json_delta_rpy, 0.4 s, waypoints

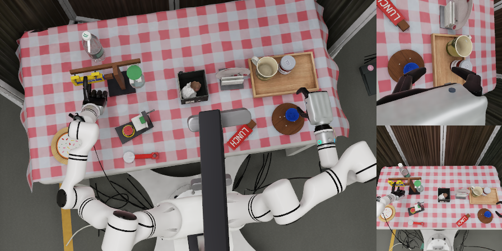R 340 -396 219, 43 36 -83, 90 -7 44, 44, tips 2 67 130, 4 132 137, -8 89 82, -26 88 79, -46 93 78. L 532 332 168, 100 4 6, 6 0 -100, 62, tips -3 55 133, -3 135 141, 9 85 83, 27 86 78, 45 93 75. Camera 37 37 1814, 17 -2 -99, -14 -99 0

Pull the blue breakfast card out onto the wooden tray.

{"right": {"position": {"x": -5.6, "y": 40.0, "z": -9.8}, "rotation": {"roll": 21.7, "pitch": 13.3, "yaw": 3.3}, "grip": 0.42, "little": {"little_x": 0.0, "little_y": 0.0, "little_z": 0.1}}, "left": {"position": {"x": -31.6, "y": -1.0, "z": 5.7}, "rotation": {"roll": 0.1, "pitch": 0.3, "yaw": -0.5}, "grip": 0.16}}
